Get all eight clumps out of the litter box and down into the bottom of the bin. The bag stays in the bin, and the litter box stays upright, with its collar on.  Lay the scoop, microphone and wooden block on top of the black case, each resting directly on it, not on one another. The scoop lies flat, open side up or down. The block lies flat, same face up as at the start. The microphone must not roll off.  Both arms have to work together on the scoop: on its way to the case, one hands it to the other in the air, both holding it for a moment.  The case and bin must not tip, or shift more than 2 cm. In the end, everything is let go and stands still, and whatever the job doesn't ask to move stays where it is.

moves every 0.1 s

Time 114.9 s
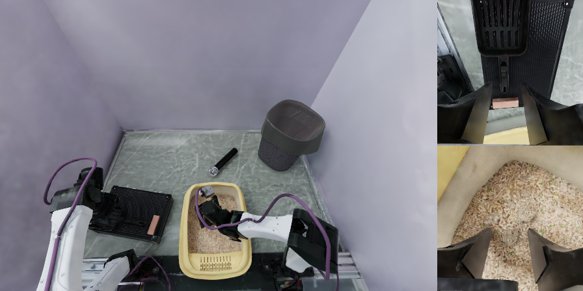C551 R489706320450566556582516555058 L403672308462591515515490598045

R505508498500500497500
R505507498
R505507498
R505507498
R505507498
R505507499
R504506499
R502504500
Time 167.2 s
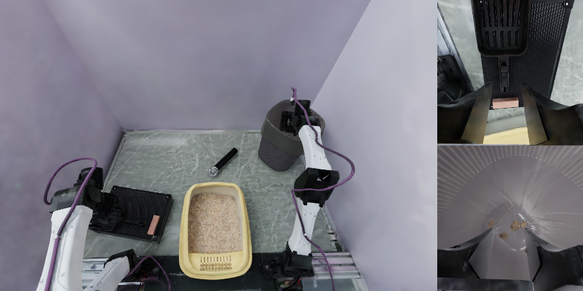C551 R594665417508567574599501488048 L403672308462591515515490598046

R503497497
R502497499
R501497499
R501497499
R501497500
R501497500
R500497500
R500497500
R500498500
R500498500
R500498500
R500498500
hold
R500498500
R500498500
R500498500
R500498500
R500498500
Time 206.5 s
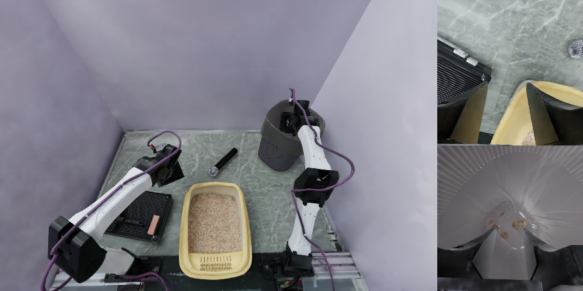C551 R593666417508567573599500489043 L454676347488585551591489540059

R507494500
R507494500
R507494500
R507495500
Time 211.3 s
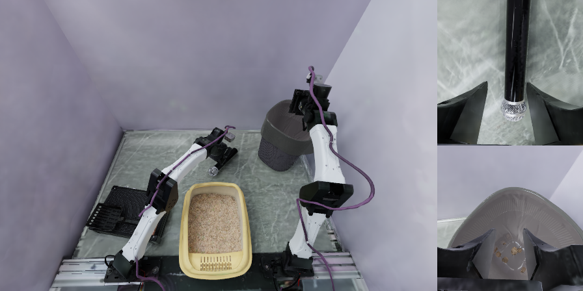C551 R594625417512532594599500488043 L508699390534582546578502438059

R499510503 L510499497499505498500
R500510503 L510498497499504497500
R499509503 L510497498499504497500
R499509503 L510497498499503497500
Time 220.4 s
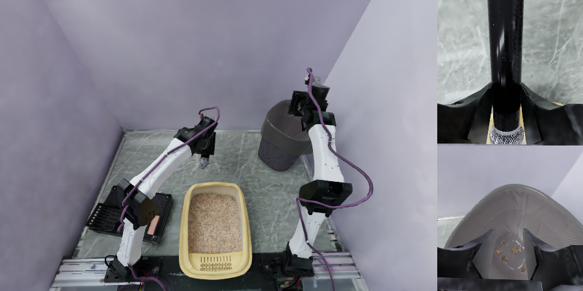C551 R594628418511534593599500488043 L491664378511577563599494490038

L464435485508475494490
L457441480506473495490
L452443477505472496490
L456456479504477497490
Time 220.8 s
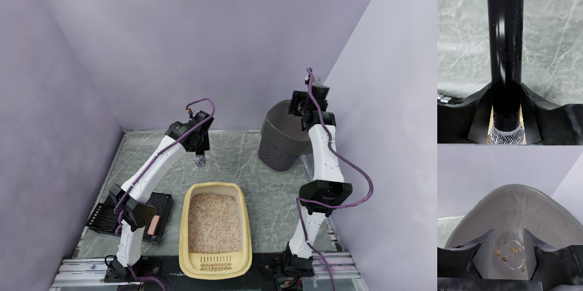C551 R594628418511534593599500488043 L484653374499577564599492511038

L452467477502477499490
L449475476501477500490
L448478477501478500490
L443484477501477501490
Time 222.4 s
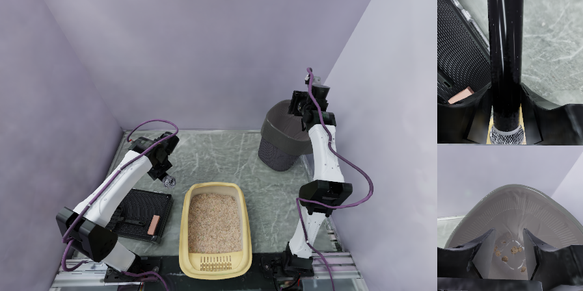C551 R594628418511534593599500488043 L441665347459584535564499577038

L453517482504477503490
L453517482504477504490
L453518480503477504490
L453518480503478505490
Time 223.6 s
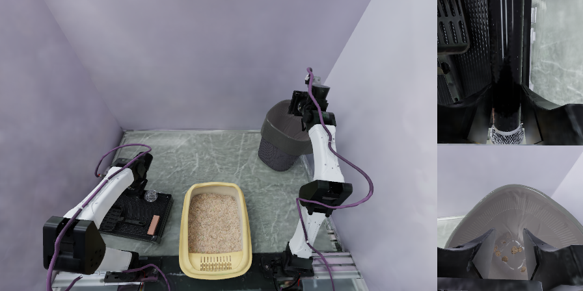C551 R594628418511534593599500488043 L414687333448585508518501598038

L484517494502496506490
L485518493502497506490
L485517492501497506490
L486514492500497506490
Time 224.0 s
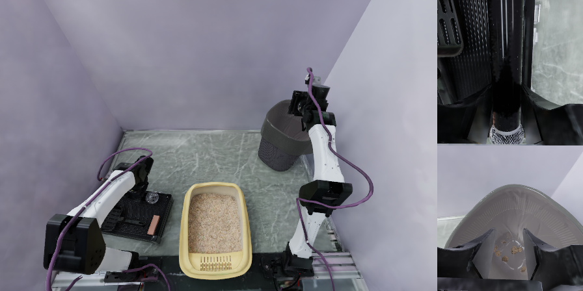C551 R594628418511534593599500488043 L414693333448585509517500599038

L486511493500497506490
L486510492499497506490
L485510491498497506490
L486511488497498506490
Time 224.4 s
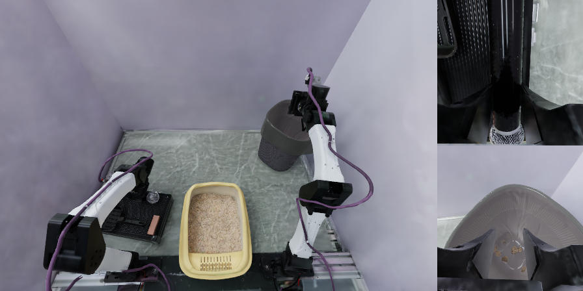C551 R594628418511534593599500488043 L414695334448585511517497599038

L487512487496499505490
L487512485495499505490
L487509486495499505490
L487507487495499505490
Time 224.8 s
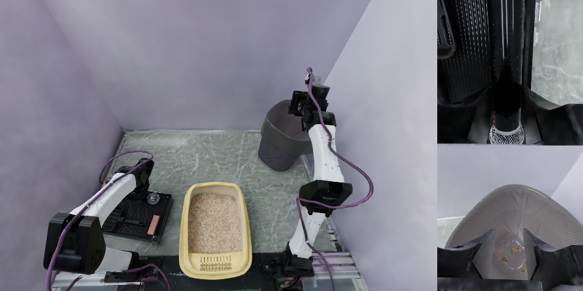C551 R594628418511534593599500488043 L414696334448585511517497599038

L487506487495499505490
L487506487495499505490
L488506487495499505490
L488506487495499505490
L488506486495499505490
L488506487495499505490
L488506487495499505490
L488506487495499505490
L487506486495499505490
L488506486495499505490
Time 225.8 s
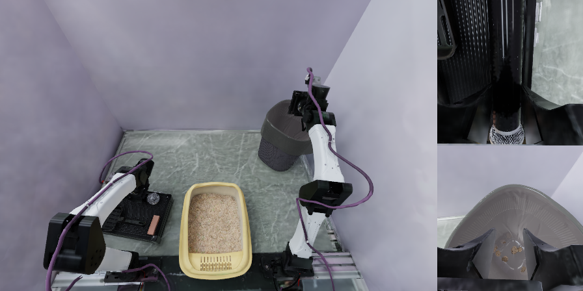C551 R594628418511534593599500488043 L413697333448585511516497599038

L488505488495499505490
L490503491496499505490
L490502491496499505490
L490502491496499505490
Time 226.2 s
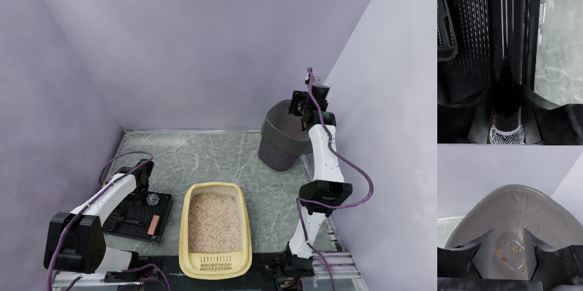C551 R594628418511534593599500488043 L413698333447584510516498599038

L491502491497499504490
L491502491497499504490
L491502491497499504490
L491502491497500504490
L491502491497499504490
L491502491497499504490
L491502491497499504490
L491502491497499504490
L491502491497499504490
L492501491497500504490
L492502492497500503490
L492502492497499503490
L492503492497499503490
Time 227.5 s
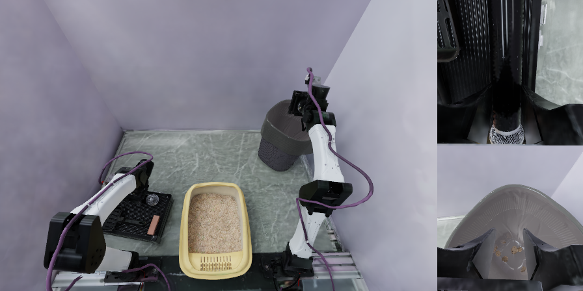C551 R594628418511534593599500488043 L412698333447584509516499599038

L492503492497500503490
L493504492497500503490
L493504492497500503490
L493504492497500503490
L493504492497500503490
L493504492497500503490
L494504492497500503490
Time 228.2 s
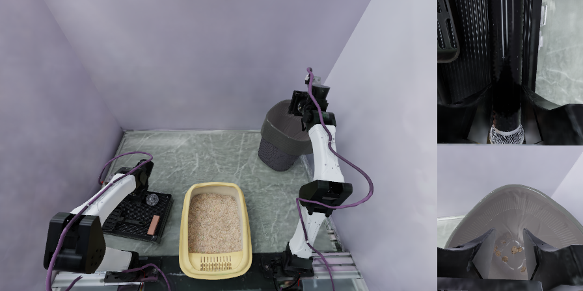C551 R594628418511534593599500488043 L412698333447584510516498599038

L494504493497500503490
L494504492497500503490
L494504493497500503490
L494504492497500503490
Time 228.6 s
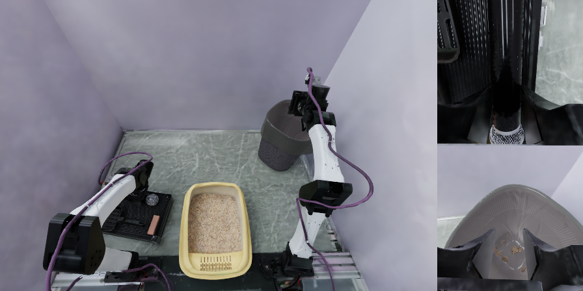C551 R594628418511534593599500488043 L412698333447584510516498599038

L494504492496500503490
L494504493496500503490
L494504492496500503524
L494504493496500503524
L494504492496500503523
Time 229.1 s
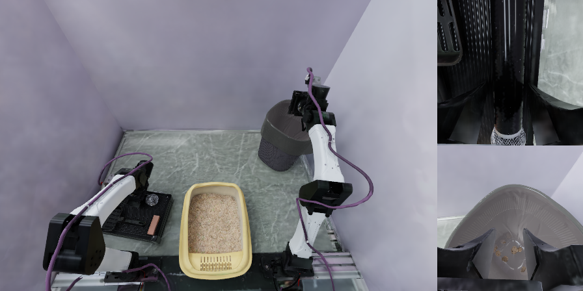C551 R594628418511534593599500488043 L411698332445583509515499599060

L497503495497500501500
L500503496
L501503496
L501503497
L501499497
L501495497
L501485497
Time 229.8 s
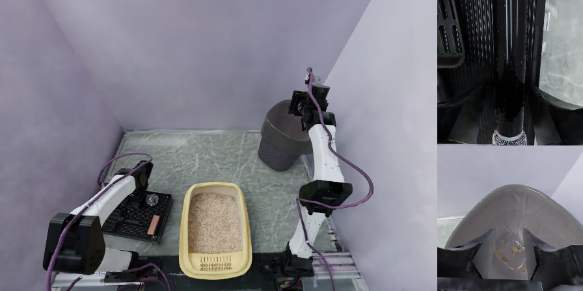C551 R594628418511534593599500488043 L410698331444582509515500599061

L501474498
L501460500
L502450501
L501448498
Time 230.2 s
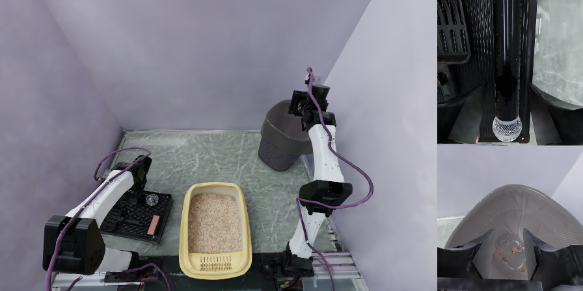C551 R594628418511534593599500488043 L410689333444582509515500599061

L501449494
L501456491
L501462491
L501472491
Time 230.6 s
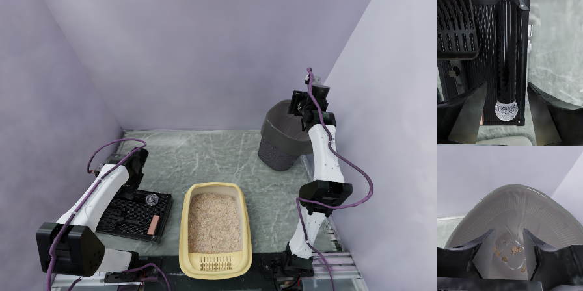C551 R594628418511534593599500488043 L410678333444582509515500599061

L501478492
L501484493
L501488495
L502489497
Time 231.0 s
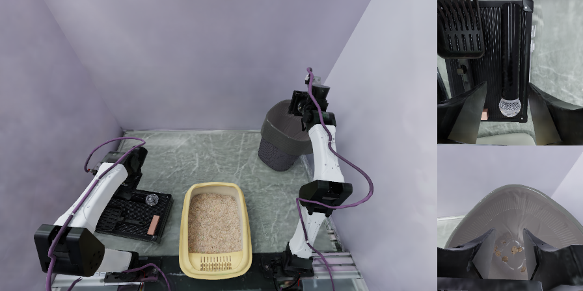C551 R594628418511534593599500488043 L410676332443582507515502599061

L502490498
L502490499
L502490500
L502490500
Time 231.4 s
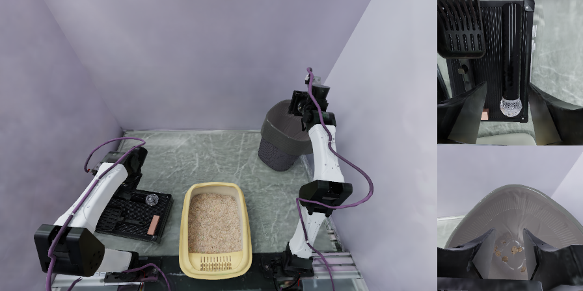C551 R594628418511534593599500488043 L410676332443582507515503599061

L502490500
L502491500
L502494499
L502497498
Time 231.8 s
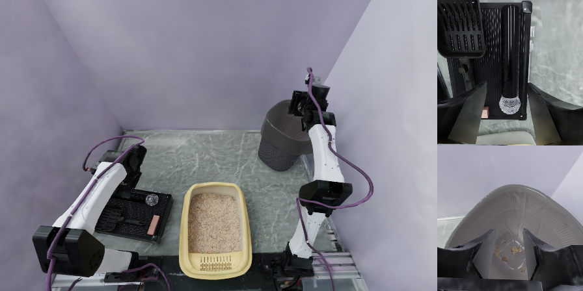C551 R594628418511534593599500488043 L410674332443582507515502599061

L502498499
L501499499
L502499500
L502499500
L502499500
L502499500
L502499500
L502499500
hold
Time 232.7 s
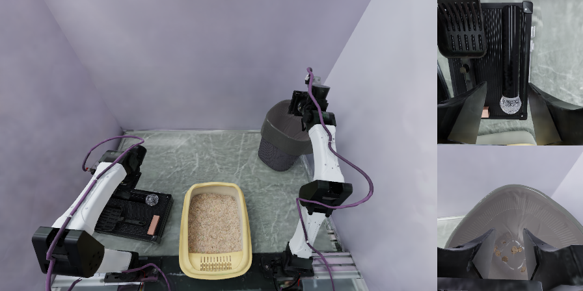C551 R594628418511534593599500488043 L410673332443582507515502599061

hold
hold
hold
hold
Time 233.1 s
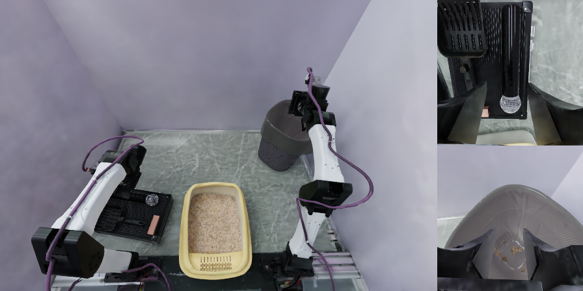C551 R594628418511534593599500488043 L410673332444582508515501599061

hold
hold
hold
hold
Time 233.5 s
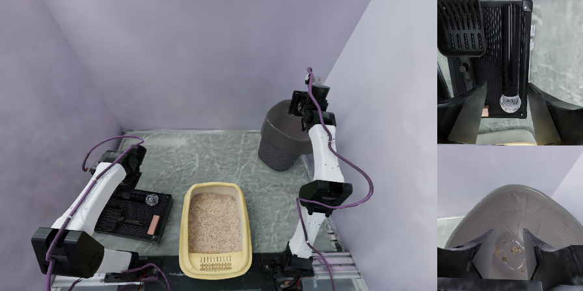C551 R594628418511534593599500488043 L410673332444583508515501599061

hold
hold
hold
hold
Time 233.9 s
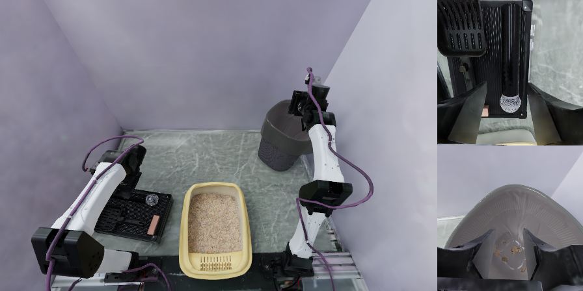C551 R594628418511534593599500488043 L410673332444583508515501599061

hold
hold
hold
hold
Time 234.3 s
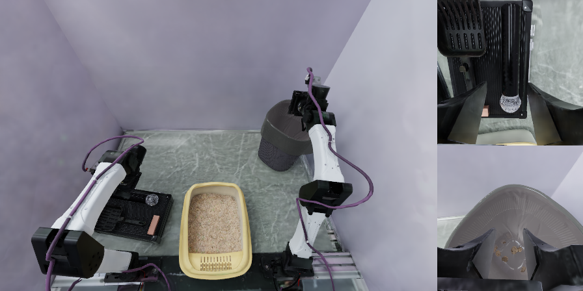C551 R594628418511534593599500488043 L410673332444583508515501599061

hold
hold
hold
hold
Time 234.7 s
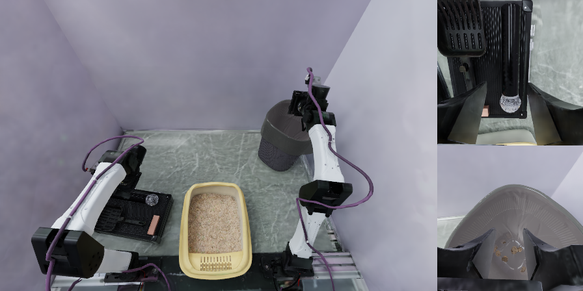C551 R594628418511534593599500488043 L410673332444583508515501599061

done
